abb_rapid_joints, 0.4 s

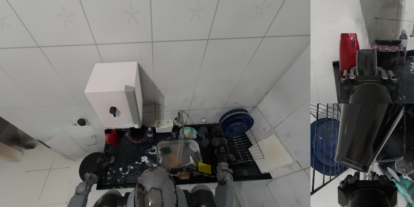R joints -95 68 60 95 156 -17 6, 444 -552 148, 98 -16 -10, 2 60 -80, 30. L joints 115 -42 -46 -90 -50 -27 33, 398 407 114, 90 -42 -14, -42 -91 0, 55. Camera -60 -9 1326, 64 -1 -77, -4 -100 -2
T_ROB_R: MoveAbsJ [-94.9,68.3,59.8,95.4,155.5,-17.2,6.0], vmax, fine, tool0;
T_ROB_R: g_MoveTo 30.1;
T_ROB_L: MoveAbsJ [115.1,-42.4,-46.4,-90.2,-50.2,-26.7,32.6], vmax, fine, tool0;
T_ROB_L: g_MoveTo 55.5;

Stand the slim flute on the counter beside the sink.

T_ROB_R: MoveAbsJ [-91.4,70.5,61.6,94.5,153.2,-18.0,9.9], vmax, fine, tool0;
T_ROB_R: g_MoveTo 12.8;
T_ROB_L: MoveAbsJ [114.0,-43.7,-46.3,-89.4,-49.1,-26.2,33.7], vmax, fine, tool0;
T_ROB_L: g_MoveTo 19.9;
